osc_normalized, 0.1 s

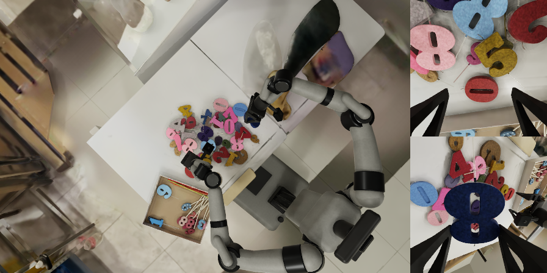R 470 -149 201, 5 52 -85, -27 83 50, 63. L 513 151 78, 5 -3 -100, -100 -8 -5, 84. Camera 517 95 1366, 3 -5 -100, -78 -63 0

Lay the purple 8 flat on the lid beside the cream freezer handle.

[0.000, 0.000, 0.000, 0.000, 0.000, 0.000, 0.52, 0.022, -0.078, 0.014, 0.002, 0.013, -0.011, -0.88]
